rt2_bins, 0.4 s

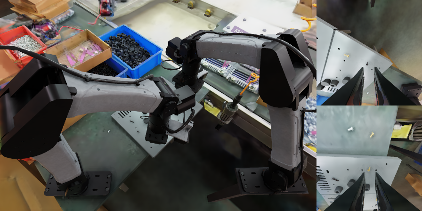R 320 -58 50, -3 -2 -100, -65 -76 3, 24. L 141 58 48, -1 3 -100, -98 20 2, 24. Camera -91 62 614, 54 -1 -84, -2 -100 0

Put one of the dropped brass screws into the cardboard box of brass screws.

0 128 128 119 128 128 128 193 128 128 119 127 128 128 193
